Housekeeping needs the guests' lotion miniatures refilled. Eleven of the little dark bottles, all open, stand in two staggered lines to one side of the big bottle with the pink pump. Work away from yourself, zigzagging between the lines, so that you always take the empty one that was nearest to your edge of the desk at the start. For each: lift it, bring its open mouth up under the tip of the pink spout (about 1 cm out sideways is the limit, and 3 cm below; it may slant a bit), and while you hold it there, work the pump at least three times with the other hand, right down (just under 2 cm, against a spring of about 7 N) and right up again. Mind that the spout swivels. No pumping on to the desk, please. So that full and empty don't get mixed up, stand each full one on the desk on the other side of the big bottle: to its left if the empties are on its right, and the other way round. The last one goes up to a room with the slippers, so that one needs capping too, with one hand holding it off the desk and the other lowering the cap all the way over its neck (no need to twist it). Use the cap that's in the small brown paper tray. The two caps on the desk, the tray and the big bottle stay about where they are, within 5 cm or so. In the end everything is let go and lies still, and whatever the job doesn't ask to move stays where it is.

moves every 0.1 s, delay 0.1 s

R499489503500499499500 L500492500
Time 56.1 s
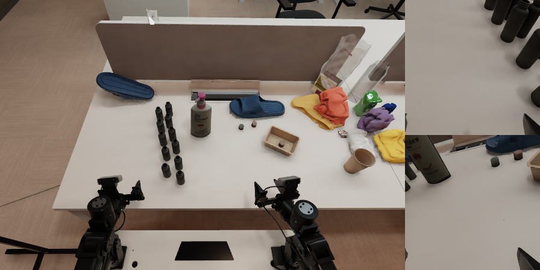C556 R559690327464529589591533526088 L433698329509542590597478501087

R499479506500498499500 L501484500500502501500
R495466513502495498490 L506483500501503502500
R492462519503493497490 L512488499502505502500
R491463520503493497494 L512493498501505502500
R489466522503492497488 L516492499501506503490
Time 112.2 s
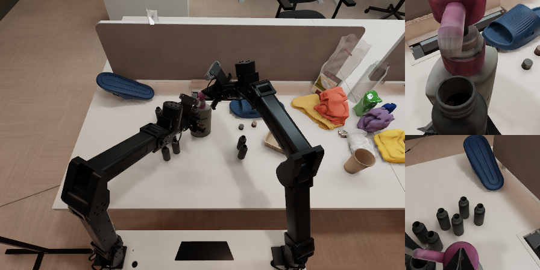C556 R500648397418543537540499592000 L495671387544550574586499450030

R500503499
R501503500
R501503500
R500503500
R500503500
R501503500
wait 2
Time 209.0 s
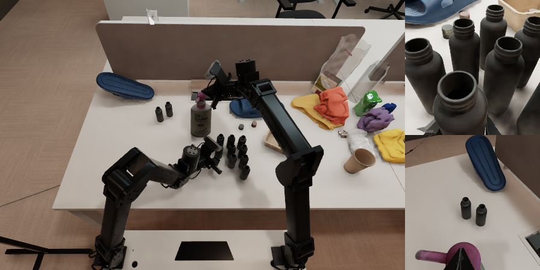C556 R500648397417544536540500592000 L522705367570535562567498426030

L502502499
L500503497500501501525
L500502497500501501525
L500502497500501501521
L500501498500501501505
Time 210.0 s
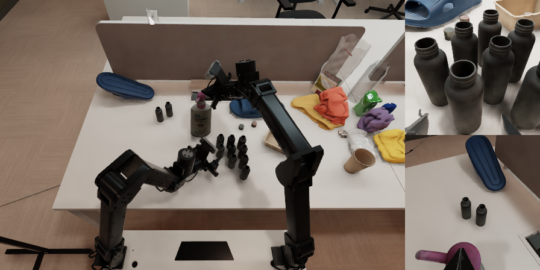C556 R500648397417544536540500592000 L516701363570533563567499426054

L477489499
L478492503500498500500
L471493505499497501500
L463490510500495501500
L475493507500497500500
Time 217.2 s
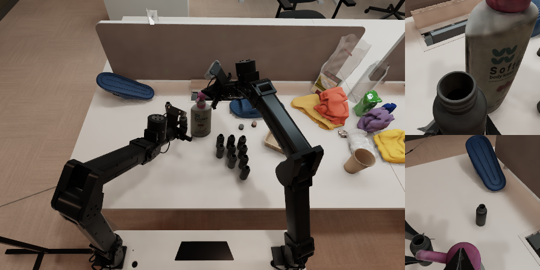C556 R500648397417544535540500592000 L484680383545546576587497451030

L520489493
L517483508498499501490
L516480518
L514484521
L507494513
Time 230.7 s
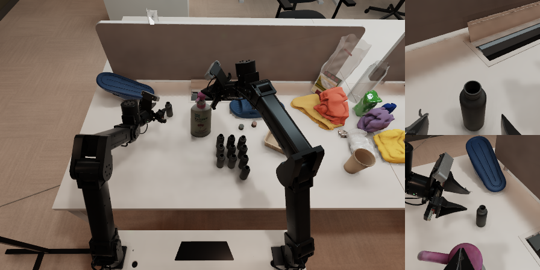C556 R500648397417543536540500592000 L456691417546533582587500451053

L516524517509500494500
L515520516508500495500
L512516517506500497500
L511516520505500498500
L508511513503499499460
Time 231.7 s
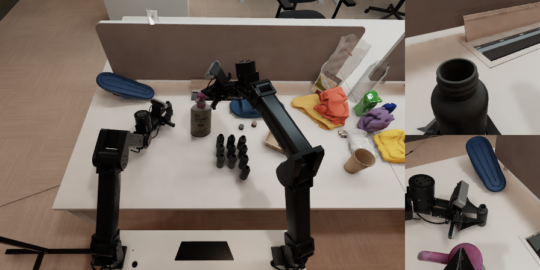C556 R500648397417543536540500592000 L463706426548521585587499451030

L501486497
L502475493500500500490
L509464479498500501490
L515460466496500501490
L518471463495501502490
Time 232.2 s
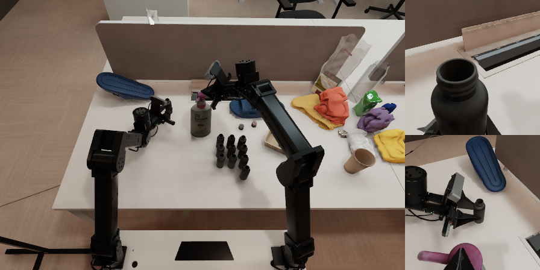C556 R500648397417543536540500592000 L464696421548522585587499451030

L517482465495500502490
L514492467495499502490
L510496478496500501490
L511494478497500501490
L513494472496499501490
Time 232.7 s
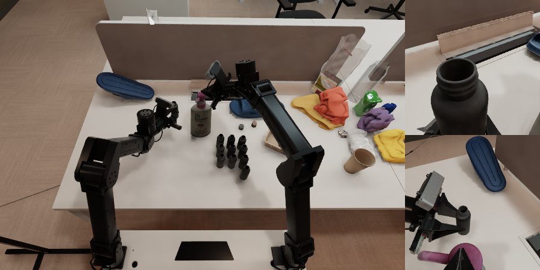C556 R500648397417543536540500592000 L473688407548527583587498450030

L518492467496500501490
L513494477
L511496478497499501490
L513497472496499502490
L519494467496500501490
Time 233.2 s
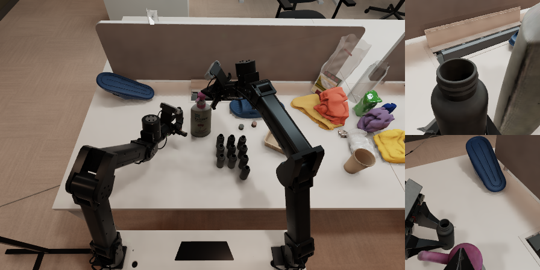C556 R500648397417543536540500592000 L480684395548531582587498450030

L513496477497500501490
L511498478496499501490
L513498473495499502490
L515497473496500502490
L515492490496500501490
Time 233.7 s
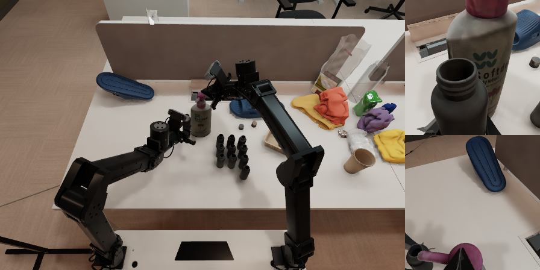C556 R500648397417543536540500592000 L488680382548535580586497449030

L514488504496499501490
L515482515
L514484520
L507494513
L502502504
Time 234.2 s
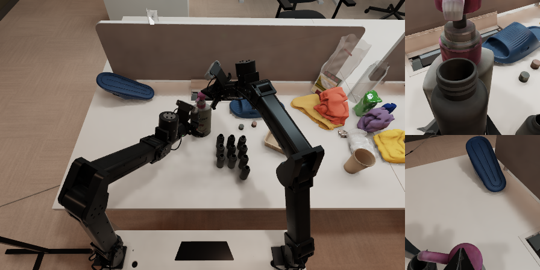C556 R500648397417543536540500592000 L495671386548537580586496450030

L500506500
L500504500
L500502500
L500502500
hold
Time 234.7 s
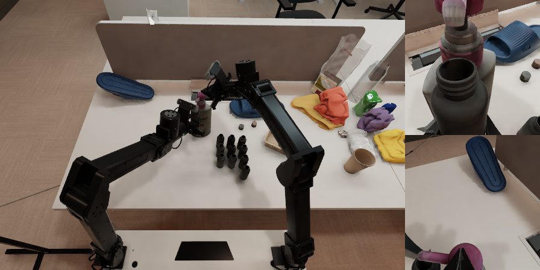C556 R500648397417543536540500592000 L495672387547538579587496450030

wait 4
R502515502497501497500
R505530503495503495500
R506538504493504494500
R507542504493505494500
R510555503490507491500
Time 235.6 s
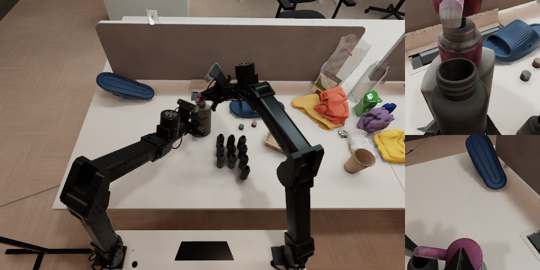C556 R500651397417543536540500592000 L495672387547539579587496450030

R511559503488507490500
R511548503489507490500
R511544502489507490500
R508522500492505493500
R505499499495502496500
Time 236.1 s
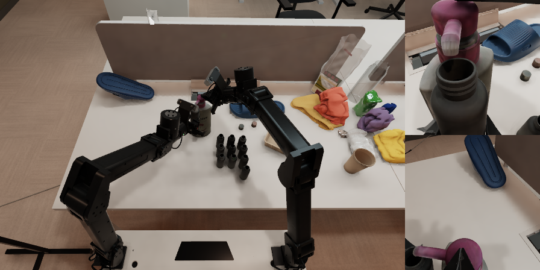C556 R500655398417543536540499592000 L495672387547539579587496450030

R502489498498500498500
R498482497501498501500
R502512499496501498500
R504529501494503495500
R505530502494504495500
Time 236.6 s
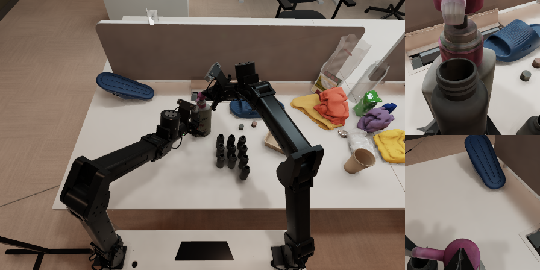C556 R500650397417544536540500592000 L495672387547539579587496450030

R507543502491505493500
R509557502488507491500
R510561502487507490500
R510549502489507490500
R510544501488507490500
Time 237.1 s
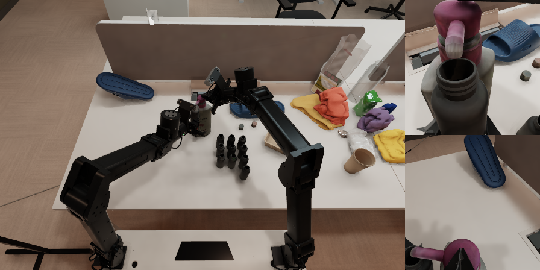C556 R500655398417542537540499592000 L495672387547539579587496450030

R508521500491505493500
R504499498494502496500
R501488497498500499500
R499482497501498501500
R502511498496500498500
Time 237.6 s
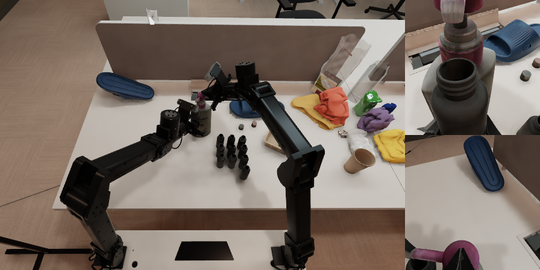C556 R500650398418543537540499591000 L495672387547539579587496450030

R504527501494502495500
R504530502494503495500
R507543502491505493500
R509557502488507491500
R510561502487507490500
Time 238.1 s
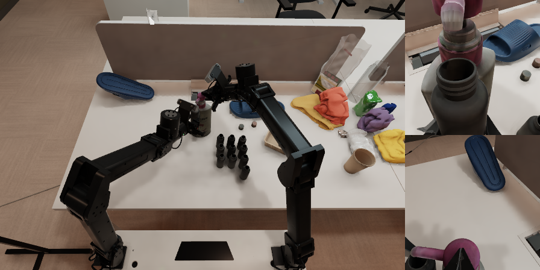C556 R500653398417543536540500592000 L495672387547539579587496450030

R510549502489507490500
R510544501489507490500
R507522499491505493500
R504499498494502496500
R501486497497500499500
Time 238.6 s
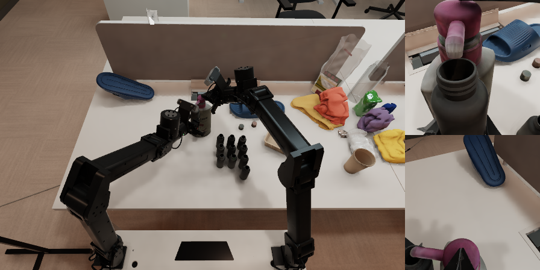C556 R500654398418544536540500591000 L495672387547539579587496450030

R498476497501498501500
R499491497
R499498497
R499502498
R499503499
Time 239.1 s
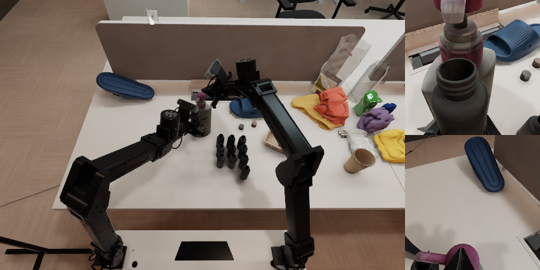C556 R500647398418544536540500592000 L495672387547539579587496450030

hold
hold
hold
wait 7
R511495496500500499514 L495503491501503500490
R521491492499500498506 L490506482502507500490
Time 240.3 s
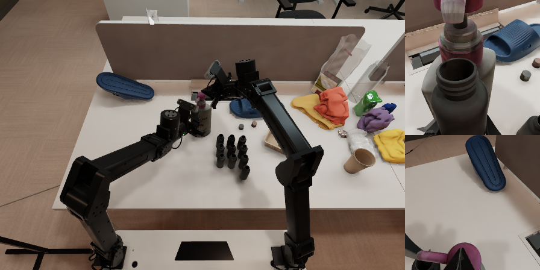C556 R500648397418544535539500592002 L495673386547539579586496450030

R532492489499500497500 L491504480503509499490
R539493489499501496500 L495498485504509499490
R539497488499500495500 L496498487504508499490
R524499491499499497505 L498499491503506499490
R524503491498499497506 L502498493502506499490
